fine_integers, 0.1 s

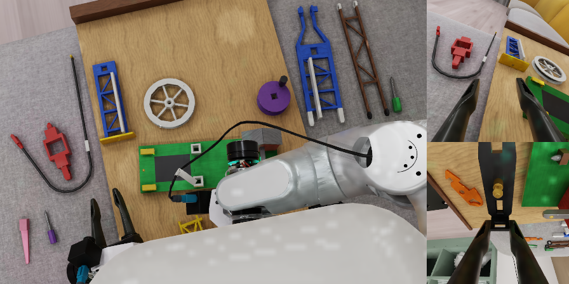R 197 -73 84, -5 -34 -94, 99 -14 -1, 19. L 248 174 53, 97 9 -22, 17 -91 37, 38. Camera 163 17 781, 19 -4 -98, -20 -98 0
19693,-7300,8389,21765,18950,-3970,1868,24823,17371,5323,22555,5521,18348,3760

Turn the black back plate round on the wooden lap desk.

19766,-7242,7501,21770,18942,-3967,0,24822,17371,5323,22555,5521,18348,3760
